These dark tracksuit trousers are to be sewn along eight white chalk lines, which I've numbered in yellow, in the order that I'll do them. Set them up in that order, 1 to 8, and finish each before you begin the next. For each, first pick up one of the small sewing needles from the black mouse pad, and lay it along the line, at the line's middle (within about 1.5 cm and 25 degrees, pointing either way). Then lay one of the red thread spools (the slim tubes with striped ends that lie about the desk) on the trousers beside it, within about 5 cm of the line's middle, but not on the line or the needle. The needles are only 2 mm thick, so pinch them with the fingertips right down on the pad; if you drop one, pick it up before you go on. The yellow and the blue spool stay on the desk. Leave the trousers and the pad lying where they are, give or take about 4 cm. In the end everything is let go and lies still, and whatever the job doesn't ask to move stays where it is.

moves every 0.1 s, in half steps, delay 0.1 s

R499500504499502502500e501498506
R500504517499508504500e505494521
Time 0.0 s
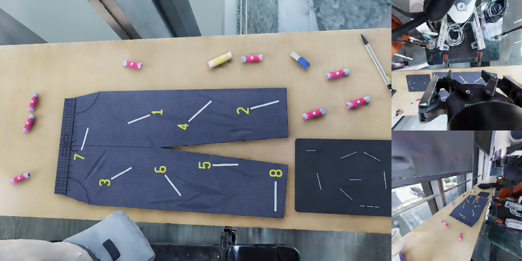C576 R449642220498599485400499507084e445538117

R500508539500518510500e510488546
R504512566499530516500e516482576
R511522594498542521500e523478612
R524536621495554521500e526480646
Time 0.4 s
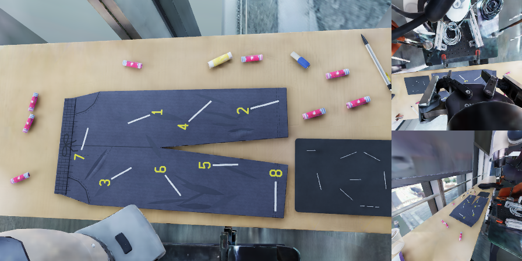C576 R450642224492599485401495515084e446537121

R542554640494564520500e530486676
R564572655490572518500e531498698
R590592663488580514500e530514712
R617612662488584507500e527534722
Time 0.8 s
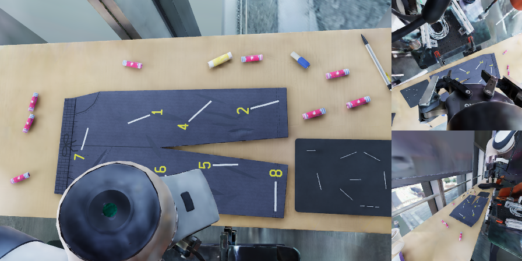C576 R456649241477597489412485545084e450535141

R645630657487588501500e525554723
R669642642487588494500e521574718
R688648629487586484500e516592707
R698648611487582477500e510606694
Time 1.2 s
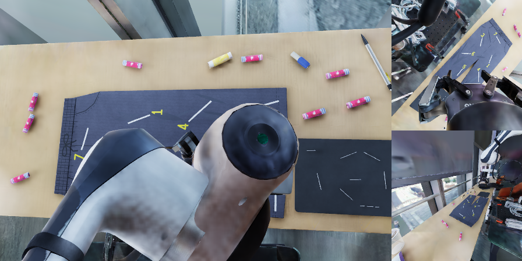C576 R481669262472596496444487582084e454543172

R696640596490576472500e507616674
R690630579493568468500e502622654
R679614564494558467500e499620633
R662594553495550468500e496614611
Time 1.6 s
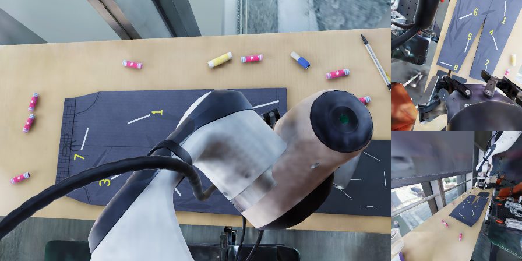C576 R506687271483599499473496596084e456555193

R638574543496540471500e495602589
R608554537498530474500e494584566
R573534531501520481500e494560544
R544516525502512487500e494536527
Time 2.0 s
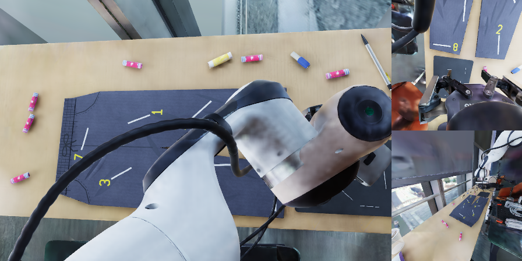C576 R525699275496600499492501600084e456568205

R523504520503508492500
R511496515502506497500
R507494512
R506494509
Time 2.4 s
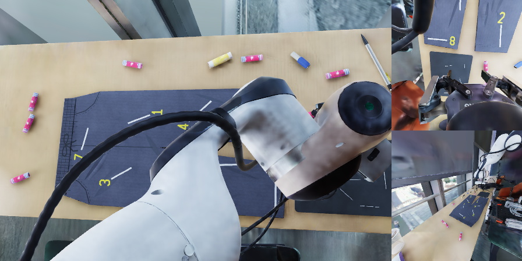C576 R529700276499600499494501600084e456572208

R504496508
R502498504
hold
hold
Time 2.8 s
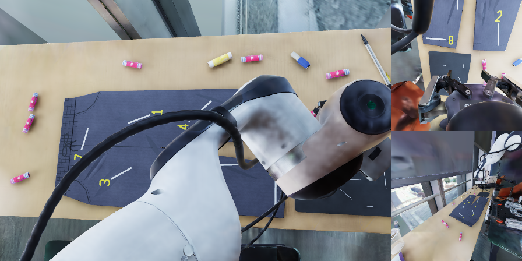C576 R529700277499600500496500600084e456572208

hold
hold
hold
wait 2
R497518501500502500460
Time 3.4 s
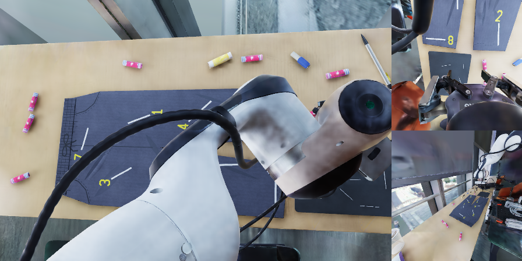C576 R529700277500600500496500600084e456573208

R493536500500504500460
R491556499500504500460
R493568500501504498460
R496562502501502498462
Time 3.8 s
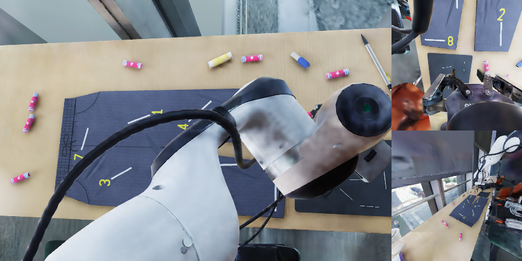C576 R529704277499600499498501600060e455574209

R501552503501502498471
R504532505503500499480
R504518508503500499489
R504512508
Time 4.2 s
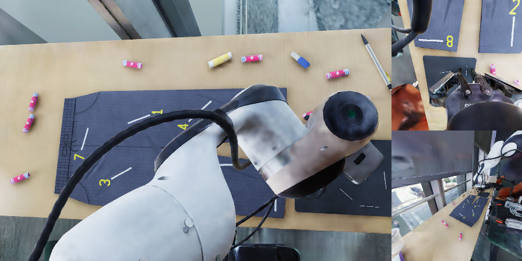C576 R528712276501600498499502600026e455579212

R502512508
R500512507
R501514506
R501516506
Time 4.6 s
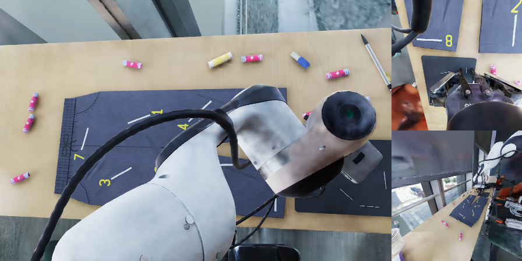C576 R528713276501600499499501600026e455580212

R501520506
R502520504
R502520504
R501520503
R501520503
R501520503
R501520503
R500520500
R500520500
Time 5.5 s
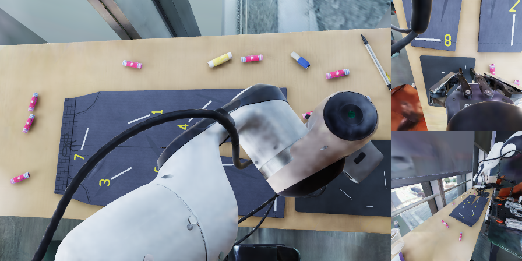C576 R528713277501600499499501600026e456580212

R498520499
R498520499
R498520499
R498520499
R498520499
R498514499501500503474
R498508499501500503474
R498510499501500503476
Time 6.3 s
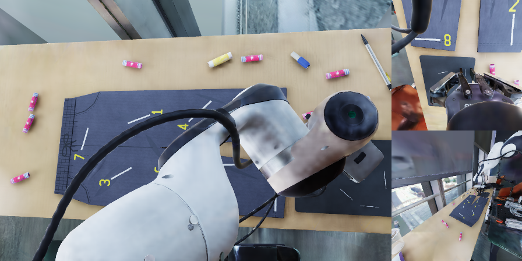C576 R529713277501600500499500600019e456580212

R498508496499498502485
R495496497499498502495
R495482497
R495462497
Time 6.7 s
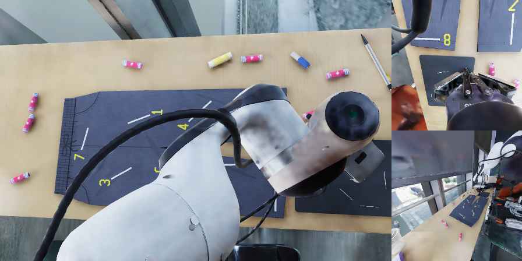C576 R529712277501600500500500600001e456580212

R495444497
R493446495
R490454490
R487466487
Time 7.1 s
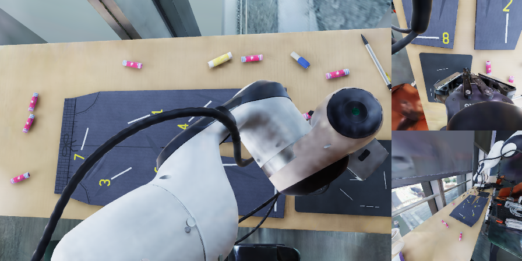C576 R530709279502600501499499600001e456579212

R485476483
R486480481
R486480481
R487482484
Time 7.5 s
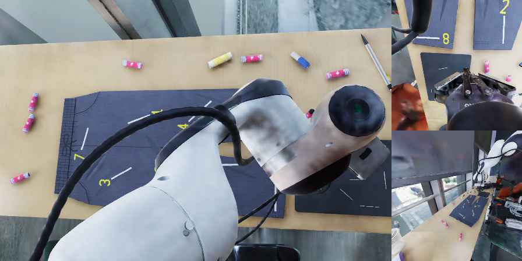C576 R530708279501600501499499600001e455578211

R489484488
R492490490
R495496494
R498500496
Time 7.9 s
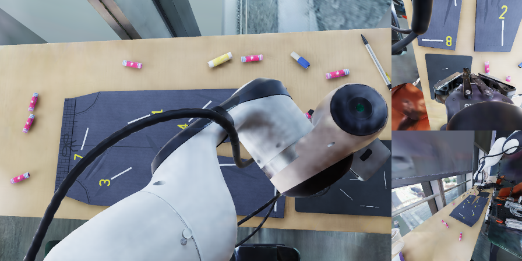C576 R528705277500600499499501600001e455575210

hold
R502504501
R503504502
R505502503
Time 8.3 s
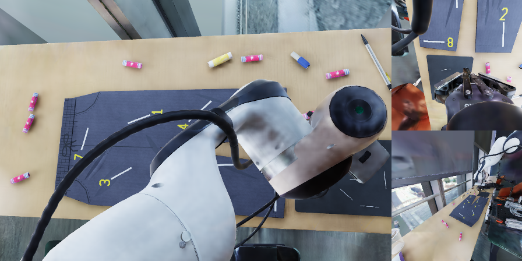C576 R528705277499600499499501600001e455575209

R505502503
R505502503
R505502503
R505502503
R505502503
R494492505
R483482508
R447472514501496498500
R413464518502492501500
R367462521502488501500
R338464520502486501500
